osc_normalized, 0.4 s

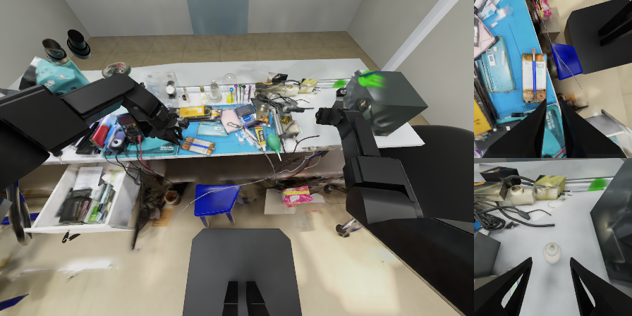R 732 -371 74, 77 -4 -63, -5 -100 0, 61. L 559 249 111, -7 -30 -95, -97 24 0, 22. Base. Camera 220 25 574, 50 0 -87, 0 -100 0

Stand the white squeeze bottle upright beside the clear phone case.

[0.101, -0.009, -0.108, 0.005, 0.010, -0.001, -0.24, 0.002, 0.000, 0.002, 0.000, 0.000, 0.000, 0.52, 0.000, 0.000, 0.000]
